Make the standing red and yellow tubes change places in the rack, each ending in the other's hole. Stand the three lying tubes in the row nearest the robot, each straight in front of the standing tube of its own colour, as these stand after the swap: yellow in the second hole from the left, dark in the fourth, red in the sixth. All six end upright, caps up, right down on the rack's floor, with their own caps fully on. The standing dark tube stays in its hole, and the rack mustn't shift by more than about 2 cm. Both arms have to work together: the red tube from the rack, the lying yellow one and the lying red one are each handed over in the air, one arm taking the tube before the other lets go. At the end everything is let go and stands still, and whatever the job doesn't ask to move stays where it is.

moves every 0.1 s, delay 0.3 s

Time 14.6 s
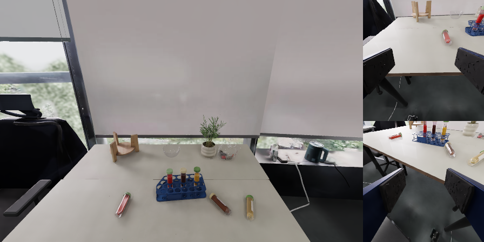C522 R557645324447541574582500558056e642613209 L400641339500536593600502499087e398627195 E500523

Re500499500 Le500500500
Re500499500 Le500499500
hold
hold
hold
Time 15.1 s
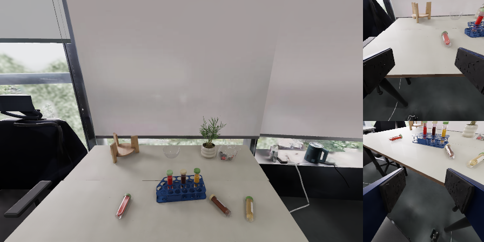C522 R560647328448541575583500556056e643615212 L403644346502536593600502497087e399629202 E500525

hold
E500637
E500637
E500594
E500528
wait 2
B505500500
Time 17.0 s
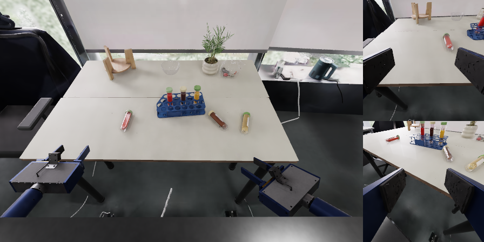C549 R558640321447541575582500557056e643607206 L401636337501536593600502499087e399621193 E500550

B519503500
B519502500
B519502500
B519502500
B518502500
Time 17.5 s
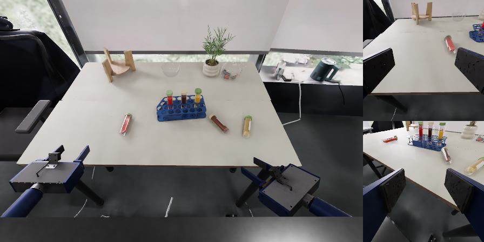C548 R556638326448541575582500557056e640606211 L399635342501536593600502498087e396620198 E500550

B518502500
B518502500
B519502500
B519502500
B519502500
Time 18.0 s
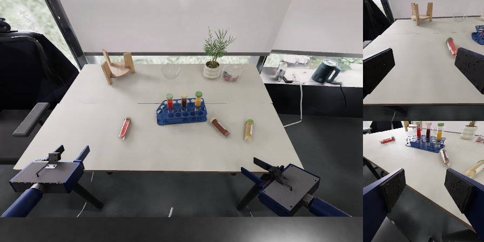C550 R558645325447541574581500558056e644613210 L401642339500536593600502500087e400627195 E500550

B519502500
B519502500
B519503500
B518503500
B518503500
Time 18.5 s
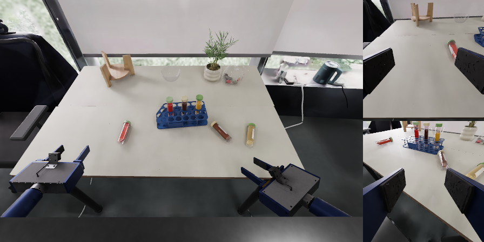C549 R559643322447541575582500558056e644611207 L402640337500536593600502499087e400625194 E500550

B518502500
B518502500
B519502500
B519502500
B519502500
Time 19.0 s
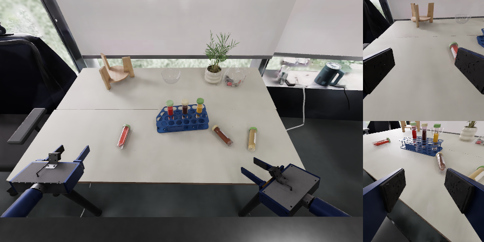C549 R559642320448541575583500556056e643610204 L403639338502536593600502497087e398624194 E500550

B519502500
B519502500
B518502500
B518502500
B518502500
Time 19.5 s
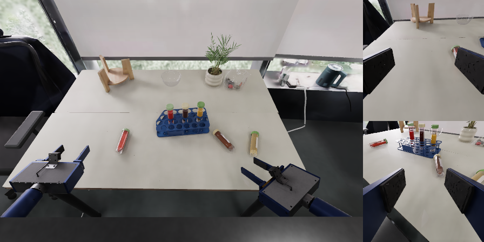C549 R556639321448541575582500557056e640606205 L399635338501536593600502498087e396620194 E500550

B519502500
B519503500
B519503500
B514502500
B509502500
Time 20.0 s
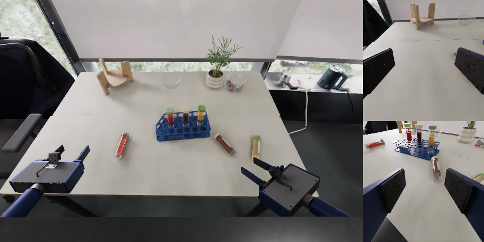C549 R559641322447541575582500558056e644609207 L402638337500536593600502499087e400623193 E500550

hold
hold
hold
hold
R496500506 L512499505500502500500
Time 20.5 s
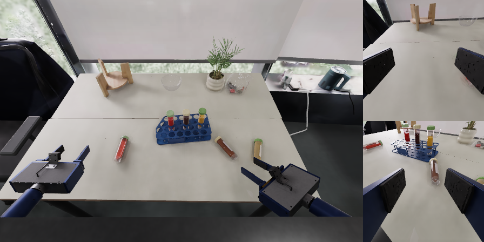C548 R556641322447541574581500558056e641610208 L399638336500536593600502499087e398623193 E500550

R492500513 L524498509500504500500
R488498523502500501500 L538496515501506499495
R484498529 L548495519501508499495
R481498534502501501500 L552495521501509499492
R480497537503501501500 L554495521501509499493
R479497538503501502500 L555495521502509499492
R479498538 L555494522502508500494
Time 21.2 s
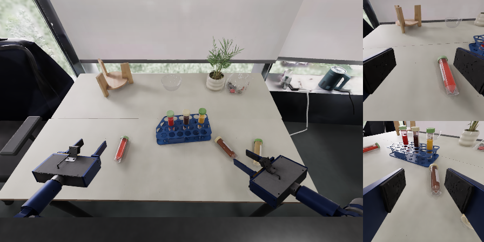C548 R550641332446539575582501558056e634618216 L417637343510536593599501489081e401628201 E500550

R479497537502501501500 L554494522501508500493
R479497538502501502500 L554494522501509499494e508508538
R478498537502501502500 L554494521501509499493e508506538
R479498537 L555494521501509499494
R481497534502500501500 L553494521501509499493
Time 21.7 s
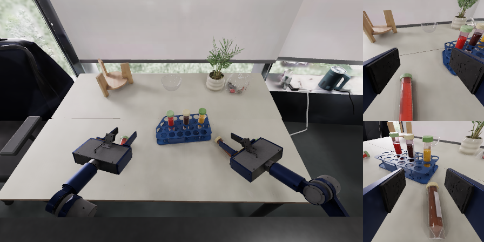C548 R539641351447535577583500556056e618629231 L446635354525533591596501473070e409634218 E500550

R482497531502500501500 L551495521501508499495
R486498523502501501500 L540495517501506499500
R490497517 L530495512501505499500
R495499508 L515497506
R499498503 L504498502
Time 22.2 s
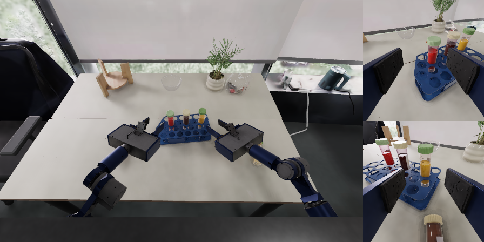C548 R530641369447532579583500555056e606632246 L473634365540532586591500458061e414635236 E500550

L500499500
hold
R494504508500500500495 L504501509500500500495
R488509516500500500495 L508503519500500500495
R486509520501500500493 L509503523501500499493
R485509521501500500494 L510504522501500499494
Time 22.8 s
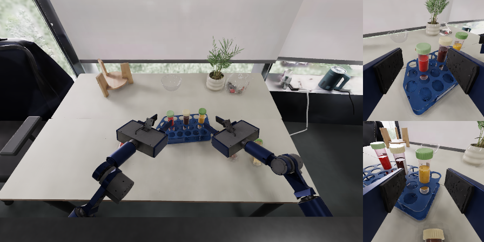C548 R527641372448531579584500555055e603632250 L479633368543531585589500455060e416635242 E500550

R487506519 L509504519
R490504516 L508502516
R491504515500500500495 L507503514500500500495
R491504514500500500495 L507503514500500500495
R494501508500500500489 L504501508500500500489
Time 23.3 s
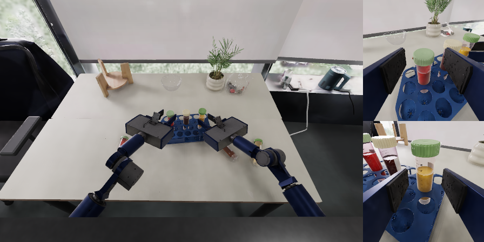C548 R521647382448531580584499555047e598631258 L484636378543530585589499455053e420633250 E500550

R499499502500500500489 L501499502500500500489
R500499500500500500489 L500499500500500500489
R500499500500500500489 L500499500500500500489
R500499500500500500489 L500499500500500500489
R500500500500500500489 L500499500500500500489
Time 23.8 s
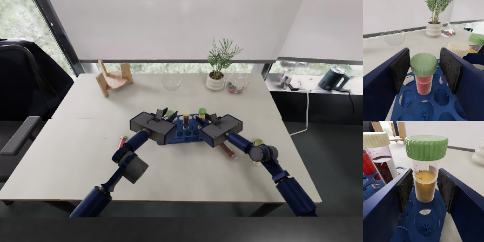C548 R518648386448531580584499555032e596630262 L486637382543530585589500455039e422632253 E500550

R500500500500500500495 L500500500500500500495
R500499500500500500495 L500500500500500500495
R500499500500500500495 L500487500500500500495
R500499500500500500505 L500475500500500500505
R500486500 L500467500
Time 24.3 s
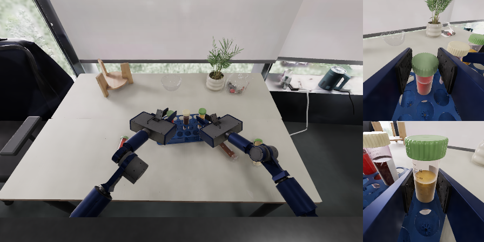C548 R518648386448531580584499555027e596630262 L486637382543530585589500455033e422632254 E500550

R500473500 L500464500
R500465499 L491470491499504500500
R499461499 L481477481497507499500
R493472478497498499500 L469489469494510500500
R488483457495496498500 L461495460493513500500
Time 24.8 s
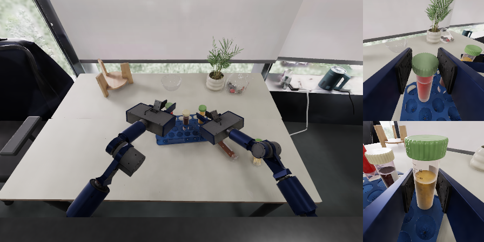C548 R518641386448531579583499555027e593630262 L485623381544531584589499454034e419631258 E500550

R466494461494497497500 L458499458492514500500
R448496474494500497500 L459498458492514500500
R440497490494502497500 L468498467494511500500
R440498503495503497500 L476499477496508500500
R453498520495502496500 L488500489498504500500
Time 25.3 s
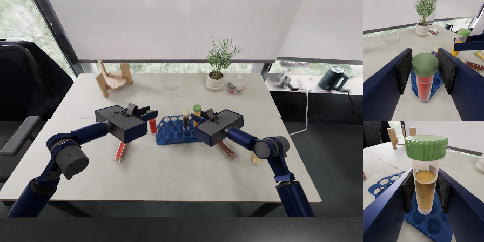C548 R508632372447539575581500558027e582630258 L468618363561539569577490437033e390630260 E500550

R466499533494501496500 L496500498
R481501532495501497500
R487502524496500498500
R495505514
R499507505
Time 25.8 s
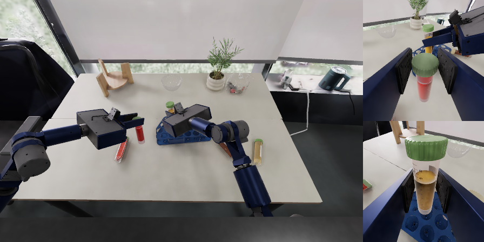C548 R484632379452550572583500556027e555621264 L459618355567542561571487431033e372624258 E500550

R500504501
hold
hold
hold
R502504499
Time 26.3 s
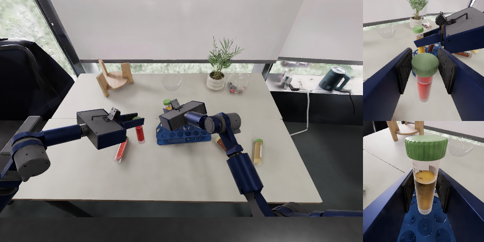C548 R482635384453553571583500555027e553617270 L459618355567542561571487431033e372624258 E500550

R502509499499500499500
R501510499
R500507500
R499505501
R499504502
R499503502502500502500
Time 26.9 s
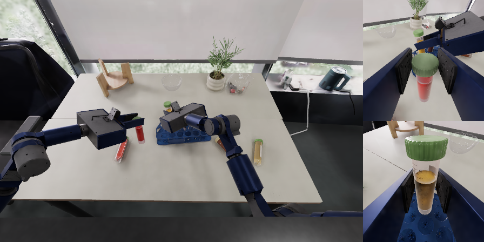C548 R482638384453553570583500555027e553617270 L459618355567542561571487431033e372624258 E500550

R500503501504500503500
R503505497506500504500
R504506495508500505500
R503505496504500503500
R501502498
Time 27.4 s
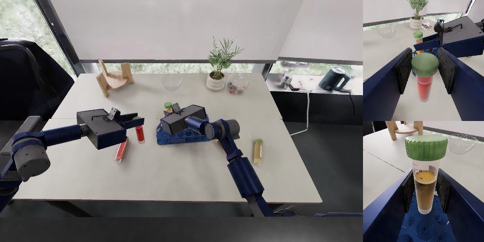C548 R482641385452549573584501555027e555619269 L459618355567542561571487431034e372624258 E500550

hold
hold
hold
R500504499504500502500
R501510498507500504500
R503513497507500504500
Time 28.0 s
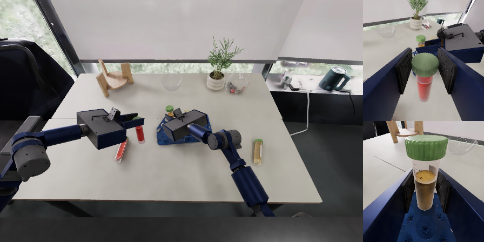C548 R483643383450544575584501555027e560623265 L459618355567542561571487431034e372624258 E500550

R502512497506500503500
R501509498503500502500
R501508499
R500504500500500500520
R500500500500500500520
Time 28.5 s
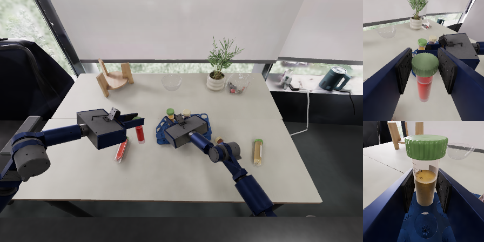C548 R483646383448532579584500555027e566626263 L459618355567542561571487431034e372624258 E500550

R500500500500500500508
hold
hold
hold
R507495490
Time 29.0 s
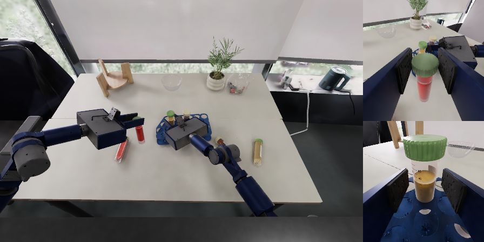C548 R483648382448532579584501555046e568627262 L459618355567542561571487431034e372624258 E500550

R513491480
R518487468499497500500
R521481460497494501500
R522476454495491502500 L513500499500501500500
R520473452494488502500 L526501498500502500500
R520472453494486502500 L543502496500504499500
R519473453494486502500 L554502496500505499500
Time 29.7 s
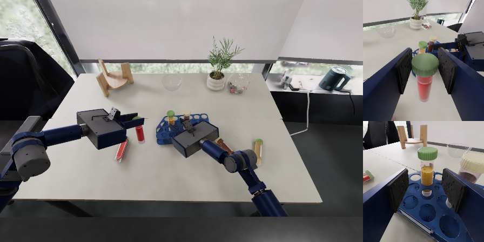C548 R491641368442533575580503560046e578631254 L460618355567542561571488430034e374624259 E500550

R516479465496490501505 L559502495500506499500
R511485475497493500505 L558501496500505498500
R506492487499496500500 L545500497500504498500
R502497497 L533500497500503499500
L516499499
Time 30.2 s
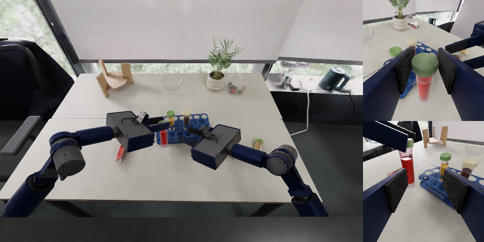C548 R500628345427538557564512575050e598632253 L486621353573542554564486425034e389628265 E500550

L504498500
hold
hold
hold
hold
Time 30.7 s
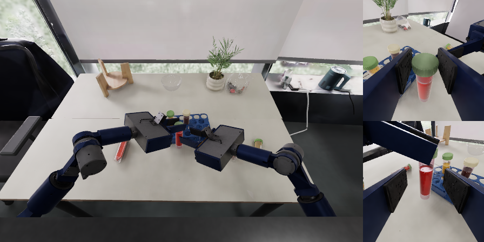C548 R501626343425538555563513577051e601631254 L497621352575541551561485422034e398629267 E500550

R493505506499501500495
R487510512499501501495
R485509512
R486507510
R486506510500500500495
R487505510500500500495
R492502505501500500489
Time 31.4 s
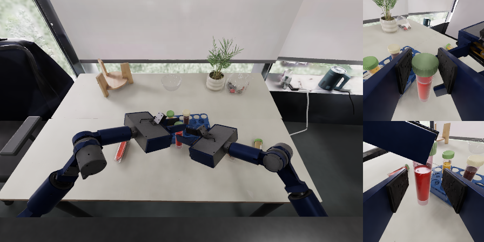C548 R497630347426538555564514576047e597632255 L497621352575541552561485422034e398629267 E500550

R497500501501500500489
R500500500500500500489
R500499500500500500489
R500499500500500500489
R500500500500500500489
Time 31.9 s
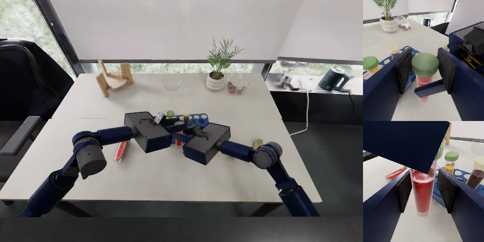C548 R492632351426537556564514576032e593631257 L497621352575541552561485422034e398629267 E500550

R500499500500500500495
R500499500500500500495 L500500500500500500515
R500500500500500500495 L500500500500500500515
R500500500500500500505 L500499500500500500506
hold
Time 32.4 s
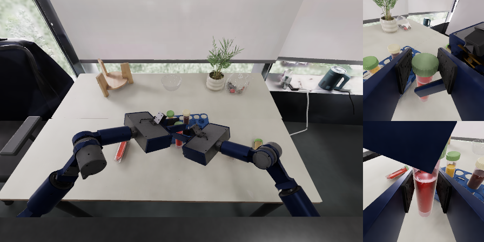C548 R492632350425537555563514576027e593631257 L497621352575541552561485422034e398629267 E500550

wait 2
L493495494
L485491489
R510499510499502498500 L476487484
R519498520499505496500 L470485480
R530496534500509494500 L474488483
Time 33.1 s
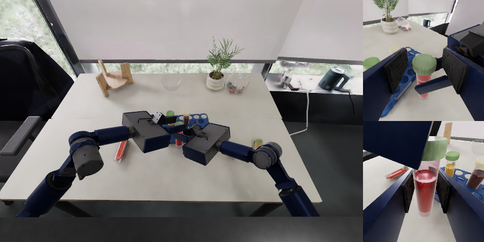C548 R492632351426537555563513576027e593631258 L495619350575540552561486422048e396629267 E500550

R538496542500511492500 L481491487
R541495546500512491500 L491495493
R541496546500512492500 L497499498
R530499545500509494500 L500500500
R520501543499506495500
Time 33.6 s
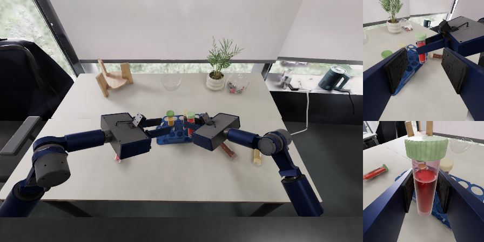C548 R504632363436544563573508568027e592630263 L484613343575540552561486422048e388628263 E500550

R508503532500503498500
R500505522
R499509511
R500508503
R500504500
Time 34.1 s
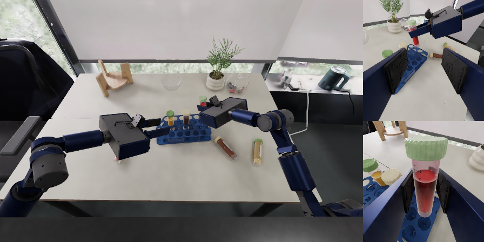C548 R518633387451550571582500557027e589625275 L483613342575541552561486422048e387628263 E500550

hold
hold
hold
R499505500499500500500
R498510500
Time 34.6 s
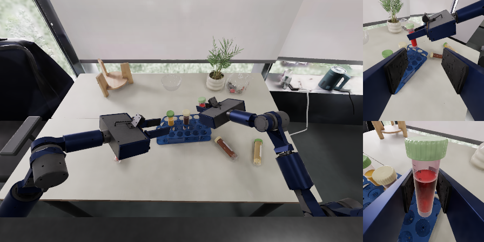C548 R518635388451550571582500557027e589624275 L483613342575541552561486422048e387628263 E500550

R498509500
R498507500
R498505501
R498504502
R499504501501500501500
R500503501503500502500
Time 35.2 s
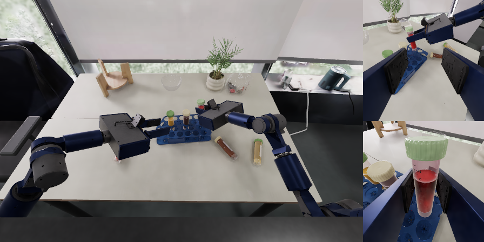C548 R517639389451550571582501557027e589625274 L483613342575541552561486422048e387628263 E500550

R502504497506500504500
R503505495508500505500
R503505496505500503500
R501501498
hold
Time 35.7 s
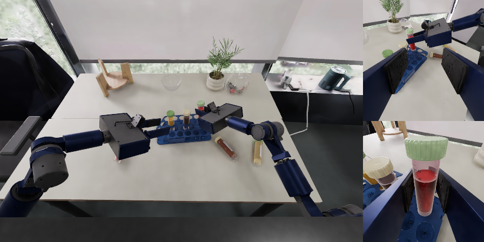C548 R517641389449543574582500557027e590626271 L483613342575541552561486422048e387628263 E500550

hold
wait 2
R501505499503500503500
R502510498506500505500
R503514496506501504500
R503512497506501504500
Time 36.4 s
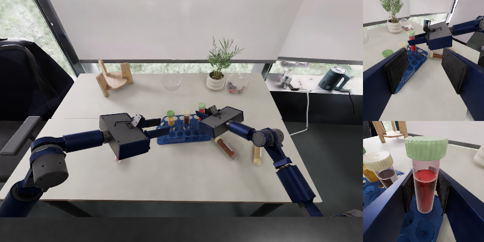C548 R517642388448539576582500557027e593628268 L483613342575541552562486422048e387628263 E500550

R501510498503500503500
R502508500
R500503500500500500520
R500501500500500500520
R500500500500500500508
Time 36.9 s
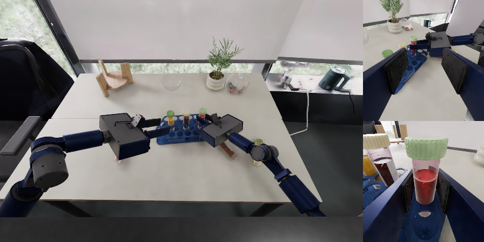C548 R518648387446529579583501556027e600628265 L483613342575541552561486422048e387628263 E500550

hold
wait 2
R507496490
R514492480
R527494470494505499500
R537496465488511498500
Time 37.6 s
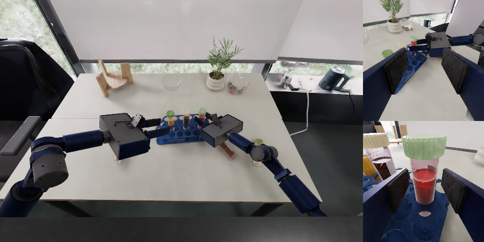C548 R518648386445528579582501557046e600629264 L483613342575541552562486422048e387628263 E500550

R545501465481517497500
R549503466477521496500
R551503466476523496505
R550503466475524497505
R550501467475524497500
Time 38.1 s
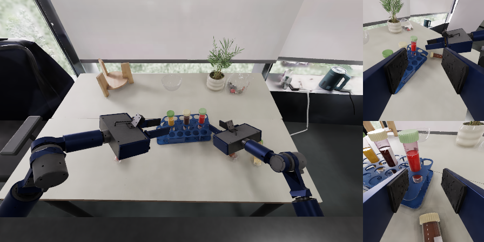C548 R536646370462547579591508540046e590634246 L483613342575541552561486422048e387628263 E500550

R550500466476523497500
R548500467476522497500
R547500468476522497500
R536499476482517497500
R525499482487512498500
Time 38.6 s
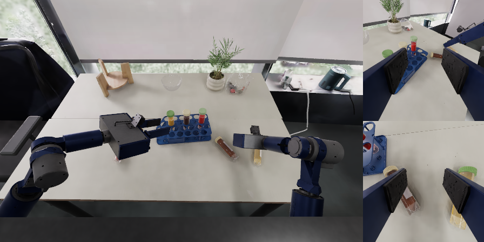C548 R563648352497582558599508493051e569630251 L483613342575541552561486422048e387628263 E500550

R512499491494506499500
R504499499
hold
hold
hold
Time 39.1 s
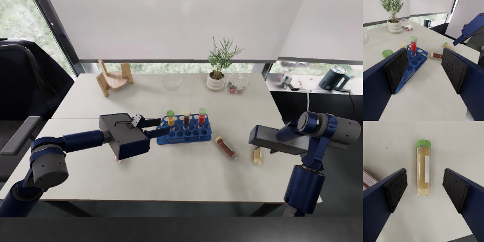C548 R578648343512593536595499469051e565625265 L483613342575541552561486422048e387628263 E500550

R498506497492500503500
R497514494485500506500
R496518494481500507500
R495521493478500508500
R497519497485500505500
R499518499494501502500
R500518499498500500495
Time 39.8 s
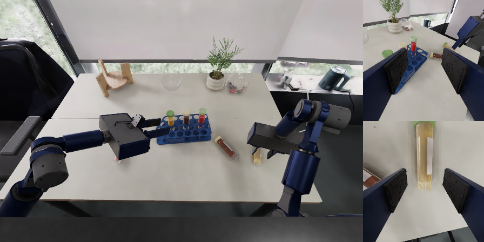C548 R576655340504599513595500469051e565622273 L483613342575541552561486422048e387628263 E500550

R500519499499500500495
R500510500500500500489
R500502500500500500489
R500500500500500500489
R500500500500500500489
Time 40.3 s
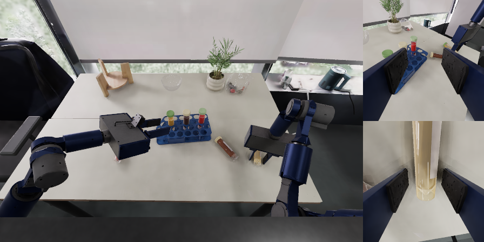C548 R576665339501600503595500469045e566621276 L483613342575541552561486422048e387628263 E500550

R500499500500500500489
R500499500500500500489
R500500500500500500489
R500500500500500500495
R500499500500500500495
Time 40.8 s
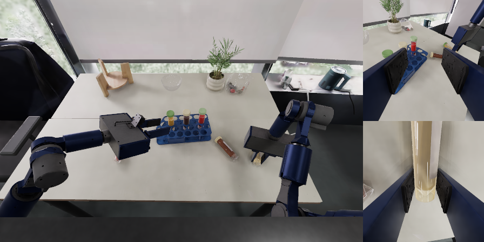C548 R576665339501600503595500469027e566621275 L483613342575541552561486422048e387628263 E500550

R500487500500500500495 L507502502499498500500
R500475500500500500505 L514505504497497500500
R497464502503499501500 L518506505496497500500e520501506
R493459503505498502500 L518506505496496500500
R473469506514492505500 L518506505496496500500
